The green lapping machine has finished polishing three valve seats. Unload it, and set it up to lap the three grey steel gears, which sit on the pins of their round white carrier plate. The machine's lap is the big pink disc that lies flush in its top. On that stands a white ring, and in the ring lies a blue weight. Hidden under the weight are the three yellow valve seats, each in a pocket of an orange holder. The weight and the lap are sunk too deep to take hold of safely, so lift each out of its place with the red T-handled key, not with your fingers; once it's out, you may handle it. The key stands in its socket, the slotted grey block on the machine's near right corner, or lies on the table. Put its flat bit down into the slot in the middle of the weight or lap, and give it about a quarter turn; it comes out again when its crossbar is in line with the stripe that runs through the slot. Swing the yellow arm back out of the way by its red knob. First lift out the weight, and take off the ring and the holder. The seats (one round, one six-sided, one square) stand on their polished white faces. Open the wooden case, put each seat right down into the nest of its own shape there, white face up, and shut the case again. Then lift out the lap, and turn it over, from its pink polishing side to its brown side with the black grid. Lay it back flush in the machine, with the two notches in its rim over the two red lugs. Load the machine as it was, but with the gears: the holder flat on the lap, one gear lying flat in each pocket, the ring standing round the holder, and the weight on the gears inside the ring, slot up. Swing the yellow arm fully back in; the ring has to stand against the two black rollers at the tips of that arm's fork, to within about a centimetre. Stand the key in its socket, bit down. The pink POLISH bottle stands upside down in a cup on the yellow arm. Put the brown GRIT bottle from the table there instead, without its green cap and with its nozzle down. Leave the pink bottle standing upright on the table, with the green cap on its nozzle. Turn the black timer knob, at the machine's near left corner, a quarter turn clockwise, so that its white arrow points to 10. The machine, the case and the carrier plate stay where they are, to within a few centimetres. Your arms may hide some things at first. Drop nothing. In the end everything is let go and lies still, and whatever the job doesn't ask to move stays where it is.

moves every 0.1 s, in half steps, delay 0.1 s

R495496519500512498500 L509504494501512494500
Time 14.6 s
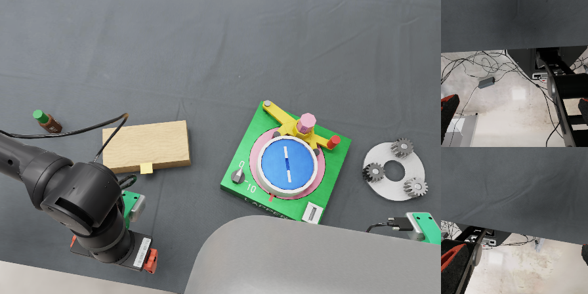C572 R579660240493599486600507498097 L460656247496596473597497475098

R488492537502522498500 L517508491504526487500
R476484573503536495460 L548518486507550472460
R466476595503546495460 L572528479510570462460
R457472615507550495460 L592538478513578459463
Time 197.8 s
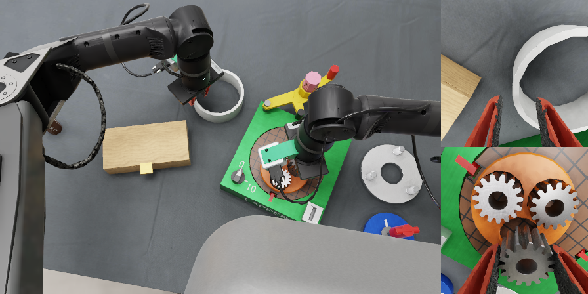C572 R543674296500600501478499597042 L489682334500600501576499565027

R505526491 L499548494
R499520492 L502534500
R495514495 L502520502
R493510497 L502508502500500500473
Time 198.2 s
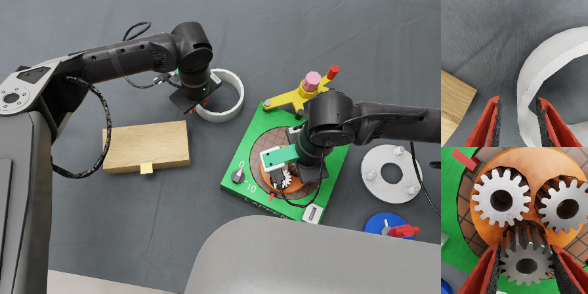C572 R543677295501600501478499597042 L489690334500600500575500566027

R496508499 L500502502500500500473
R496506499 L500500500500500500487
R496504499 L500500500500500500495
R496502499 L500500500500500500495
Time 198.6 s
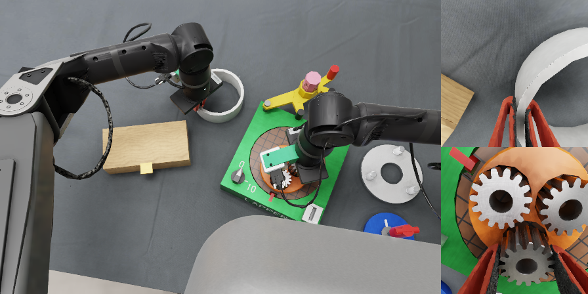C572 R544678295501600501478500598042 L489690334500600500575500567007

R496502499 L500500500500500500495
R496502499
R496502499
R498502498
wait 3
R498500500 L498492500
R496502501 L496484501
L496480501
L498480498
L496482503
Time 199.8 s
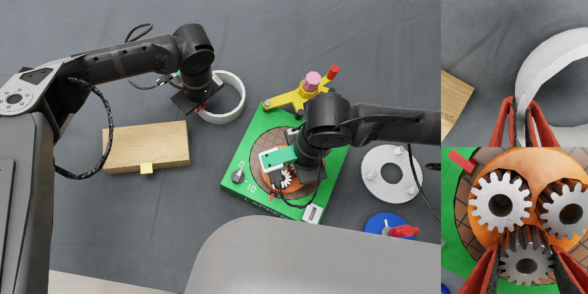C572 R543678295501600501478500597042 L490690332501600499575500566007

L495484507
L495488505
L497490505
L497492505
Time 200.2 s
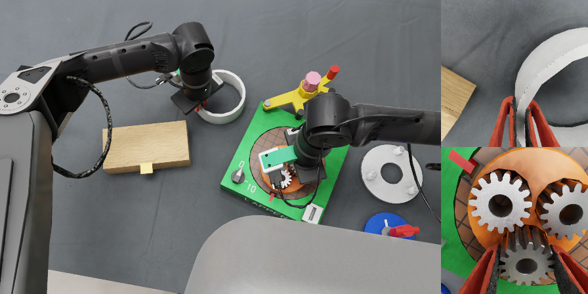C572 R543678295501600501478500597042 L489689333501600499575500566007

L497494505
L498496502
hold
hold
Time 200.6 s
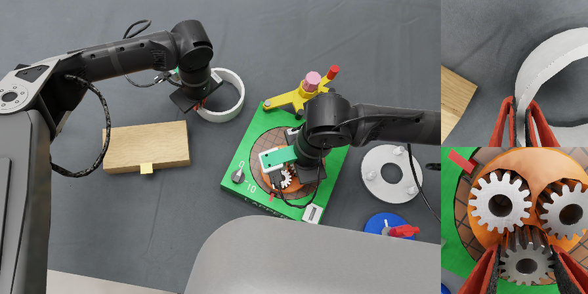C572 R543679295501600501478500597042 L489688333501600500575500566007

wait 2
R500502500
R502504500
R502506500
R500508500
R502508500
R502510502
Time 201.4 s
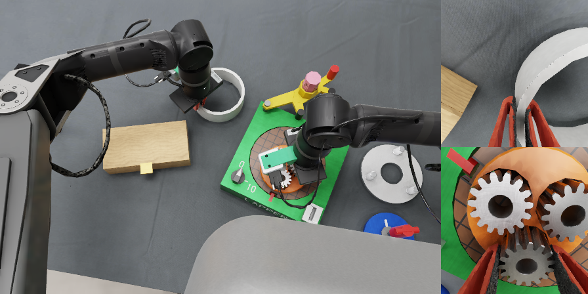C572 R543679295501600501477500597042 L489688333501600500575500566007

R502508502
R503508504
R502508502
R502508502
R502508502
R502508502
R502506502
R502506502
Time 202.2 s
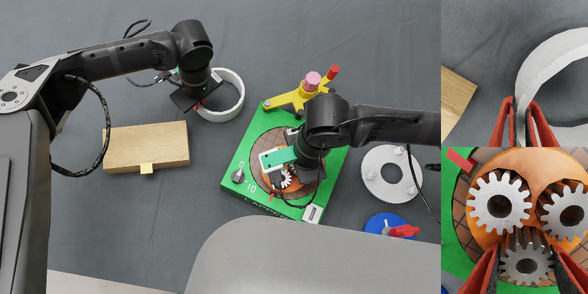C572 R543680296501600502477499597042 L489688333501600500575500566007

R500504498
R500496498
R500496498
R500496500
R500496502
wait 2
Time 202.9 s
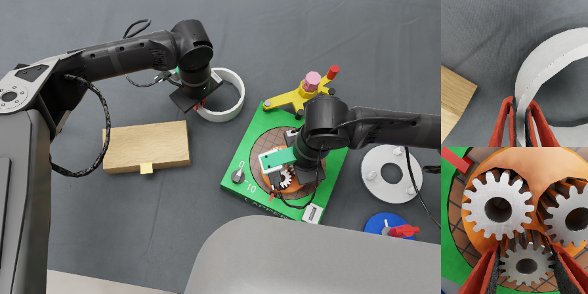C572 R543681295501600501478500597042 L489688333501600500575500566007

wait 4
R501504496
R503508493
R503506493500500500514
R501506496500500500509
R502504498500500500505
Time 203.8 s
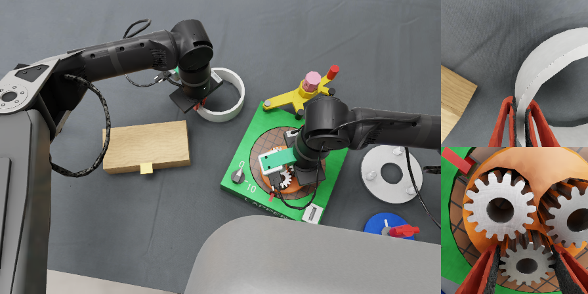C572 R543681295501600501477499597051 L489688333501600500575500566007

R502504498
R502504498
R502504498
R502504498 L504476499
L508454499500502500495
R502486502 L520416488502514500495
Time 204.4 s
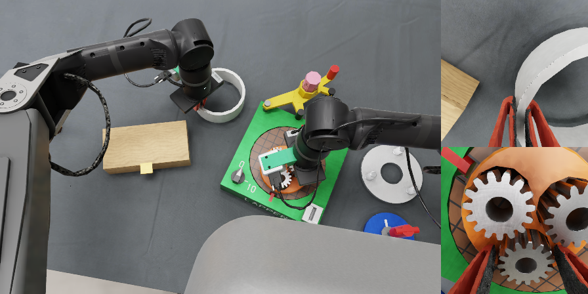C572 R543681295501600501477499597050 L490684332500600499576500565007

R505470503 L528392475502522500495
R515452495 L555396444502532498495
R529438491502504500500 L576410422502536498495
R559440467502508500494 L589442395498542500495
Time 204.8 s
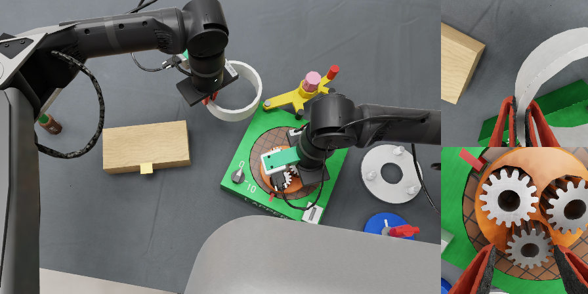C572 R545674293500600500478500597050 L498664323501600499586500551007

R585446451502510500494 L600460385500546500495
R608456433500510498500 L603490383500550498495
R618464429500512498500 L598510388500550498495
R621470424500512498500 L573540418498544500495
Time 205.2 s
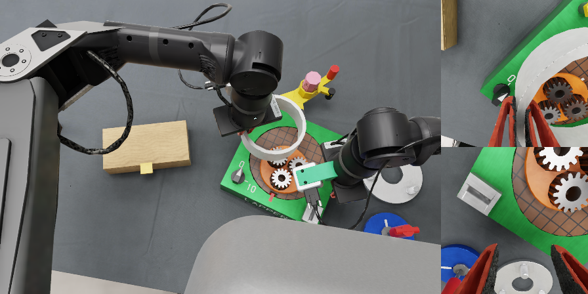C572 R560665280499600501482499598045 L517659302501600500598499522007

R620474420500514498500 L551560442498540500495
R620484418500514498500 L518556473498520500495
R617494417500514498500 L496538499
R600510432498516500500 L490518512
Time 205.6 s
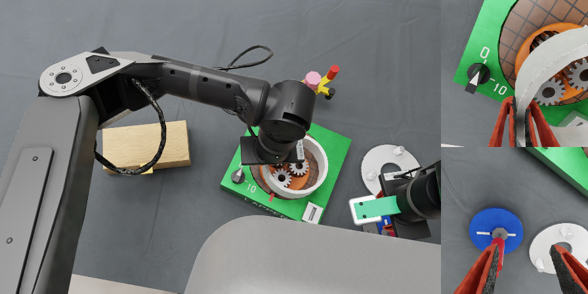C572 R582661265500600502488498599045 L523668293501600498600499503007

R581522449498516500500 L492510512
R542526474498510498500 L497508505
R512526490498506498500 L498508502
R496518501 L498506502
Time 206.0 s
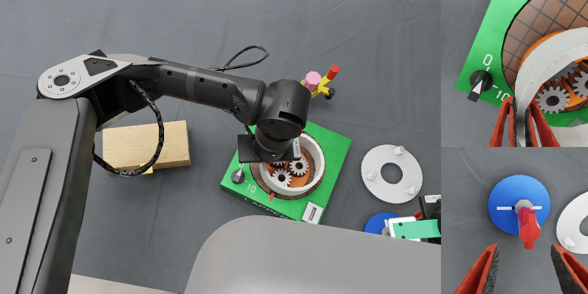C572 R592665259501600502494498600045 L522669295501600499600499504007

R494512501 L498506502
R496506503 L498506502
R498504502 L500504500
hold
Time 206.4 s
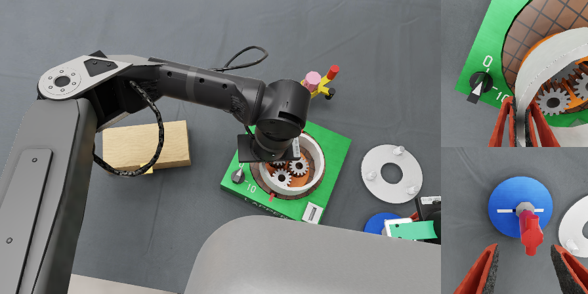C572 R591666259501600501494499600045 L522670295501600499600499504007

hold
hold
hold
hold
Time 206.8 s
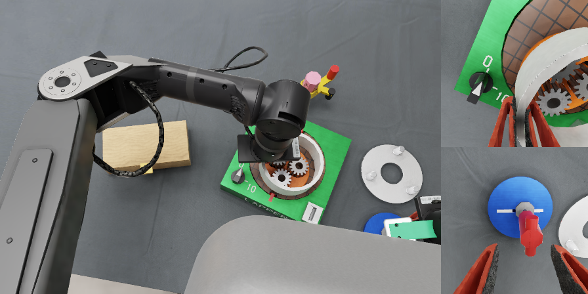C572 R591666259501600501494499600045 L522670295501600499600499504007

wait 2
R500522502 L496508501
R501544506 L494514501
R498558500 L494520501
R497562494 L494522501
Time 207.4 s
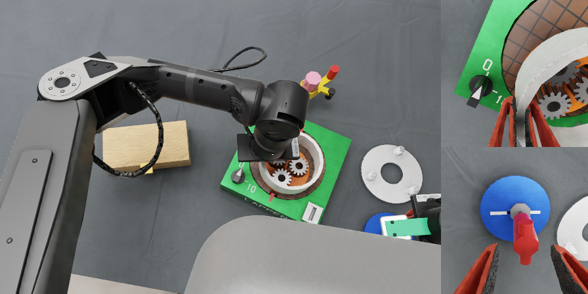C572 R592673261501600502495498600045 L522671296501600500600499504007

R495546495 L496518499
R497530494 L498510500
R496514499498498502464 L498506502
R498506498498500502464 L499502504
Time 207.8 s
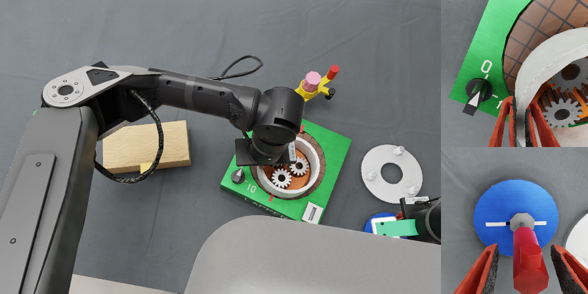C572 R591679261501600501495499600026 L521675295501600499600499504007

R500502498498500500479
R500500500500500500488
R500500500500500500488
R500500498498500500488
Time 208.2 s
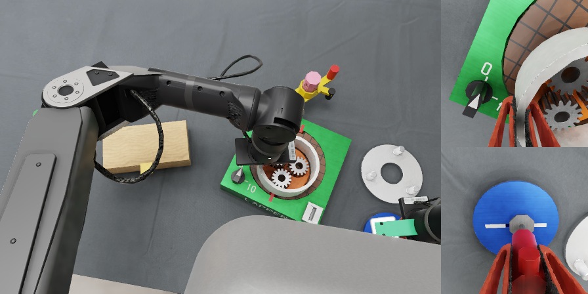C572 R591679261500600501495499600022 L521675295501600499600499504007

R502496498 L498502500
R502492500 L500506500
R502488500 L502508498
R502488500 L503508495
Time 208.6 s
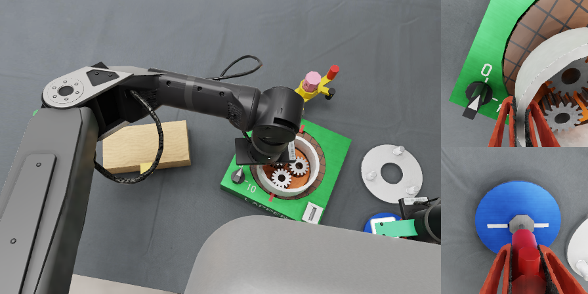C572 R591679260500600500495500600022 L521675295501600499600499504007

R502484502 L503508495
R503478506 L504508497
R503476506 L502504500
R503478504
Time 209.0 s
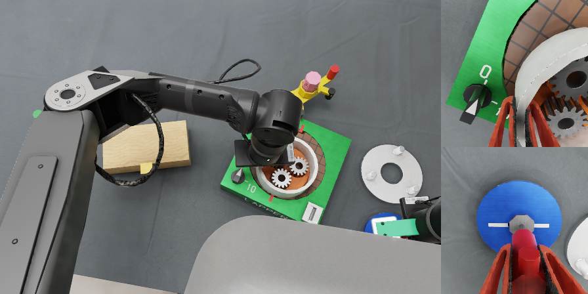C572 R591677260500600499494501600022 L521677295501600499600499505007

R504484501
R504488501
R504492501
R502492502
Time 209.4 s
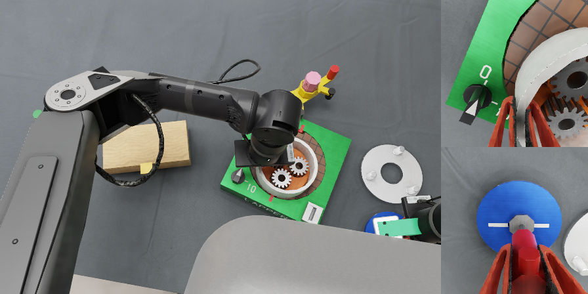C572 R591676260500600499494501600022 L521677295501600499600499505007

R502492502
R504492501
R502494502
hold
hold
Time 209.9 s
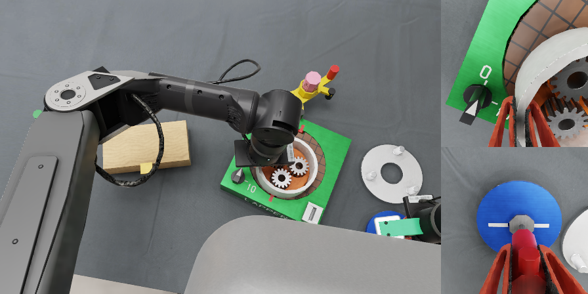C572 R591675261500600500494500600022 L521677295501600499600499505007

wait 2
L500504498
L499506494
L499506494498500500520
L499504496498500500520
L499504496498500500513
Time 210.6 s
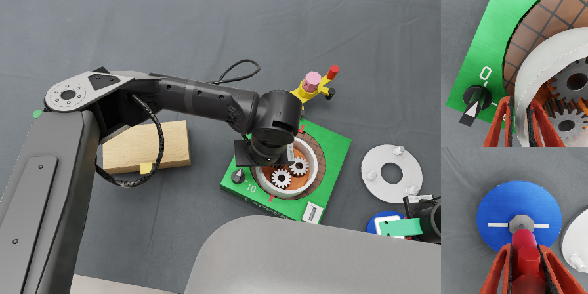C572 R591675261500600500494500600022 L521677295501600499600499505023

L499504496
L499504496
L499502496
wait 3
R486484513
R472468523500502500490
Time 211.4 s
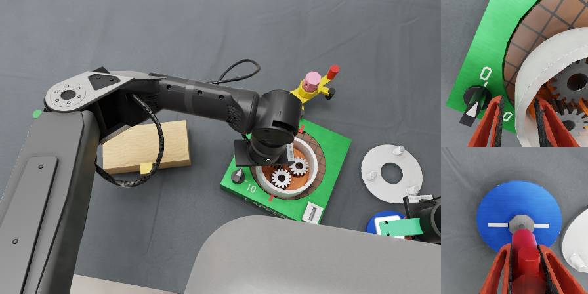C572 R591674260500600499495501600022 L521677295501600499600499505025

R449442543504506499490 L498486502
R429426557504510501490 L497472507
R410416568506512501490 L488450512502504500500
R400414576506514499490 L482432513502508500500
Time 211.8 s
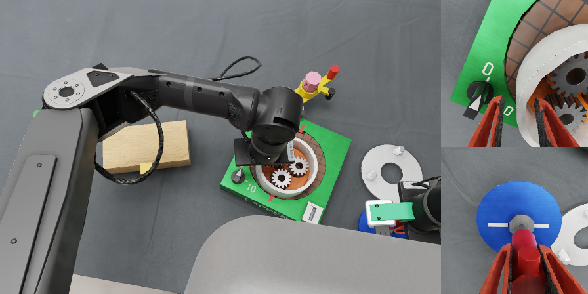C572 R580662267500600498507502600022 L521673295500600498600500503025

R386420579506514499490 L447432519504520499523
R378428578506516499490 L417440525504532499523
R371442573506516499490 L389452527502532500512
R366452570504516499490 L380458533502532500500
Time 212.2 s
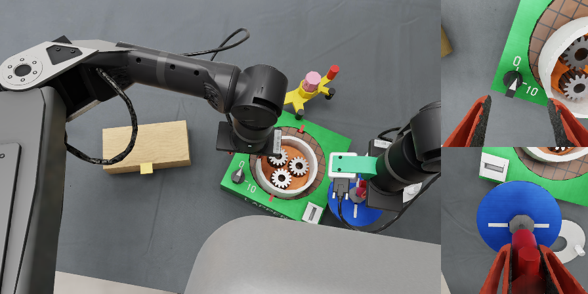C572 R561649281501600499524500597022 L508661298500600499598500481047

R365470566502520500490 L386466532502530500500
R365484564502524500490 L395472528502528500500
R396510546502520500490 L434484516502522500500
R426530529500516500490 L463492508502516500500
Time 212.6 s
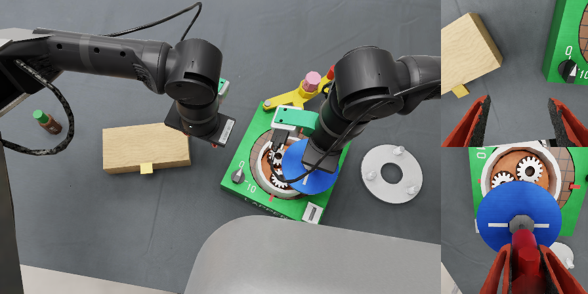C572 R539646293502600501541498591022 L488656303500600500592500461047

R468534512498508500490 L488496502500510500500
R497530505 L498498500
R507518503
R505512505
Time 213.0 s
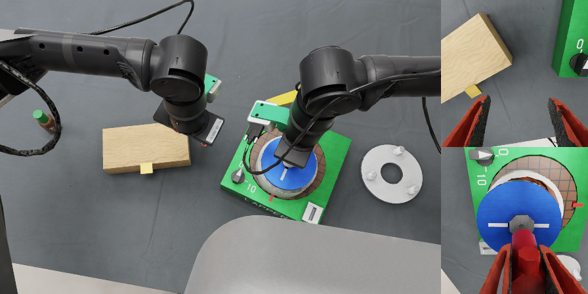C572 R535651294502600499544500590022 L487656303500600499590500456047

R503506506
R501502506
R501502506
R501502506
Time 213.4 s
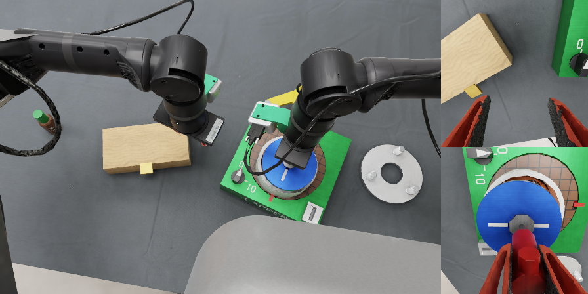C572 R536651294502600499544500590022 L487656303500600499590500456047

hold
hold
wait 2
R501504504
R503508508
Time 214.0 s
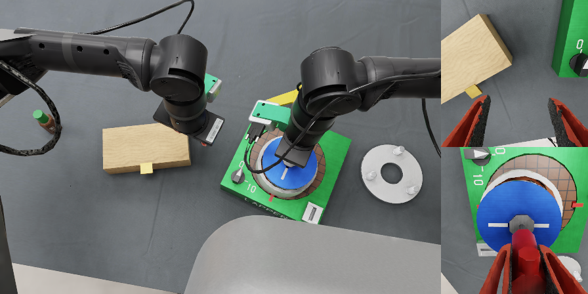C572 R536652295502600500544500590022 L487656303500600499590500456047

R501510504
R500510500
R500506498
R500504500
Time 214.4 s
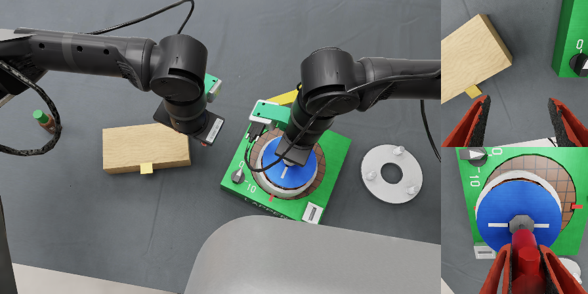C572 R536653296501600500545500590022 L487656303500600499590500456047

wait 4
R500504500
R500506498
R500508498
R500508498
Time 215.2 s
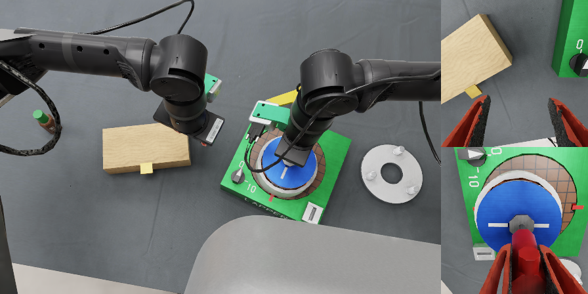C572 R536655296502600500544500590022 L487656303500600499590500456047

R500508498
R500510498
R500510500
R500512500
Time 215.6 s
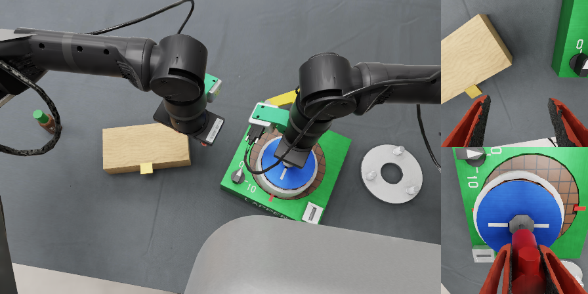C572 R536656296502600500544500590022 L487656303500600499590500456047

R500508500
hold
hold
hold
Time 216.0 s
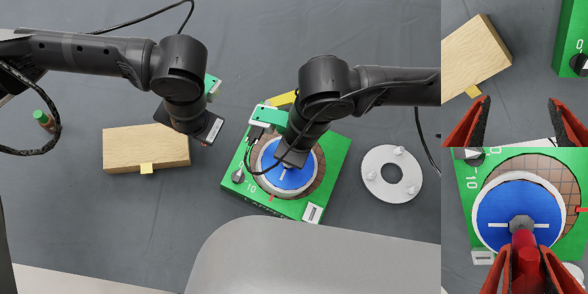C572 R536657296502600500545500590022 L487656303500600499590500456047

hold
R500502500
R500504500
R500510498
R500512498
R500512498
R500510500
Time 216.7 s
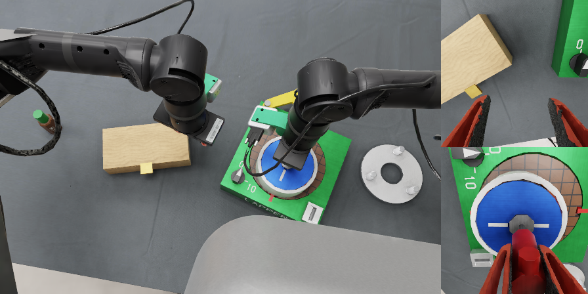C572 R536659295502600500544499590022 L487656303500600499590500456047

R500508500
R500506500
R500504500
hold
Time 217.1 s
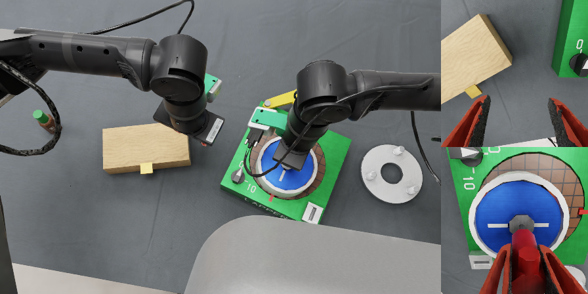C572 R536660296502600500544499590022 L487656303500600499590500456047

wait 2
R499504494
R498508490
R496508490500506500490
R496508490500510502490
R499506492500536502490
R501506492498562500490
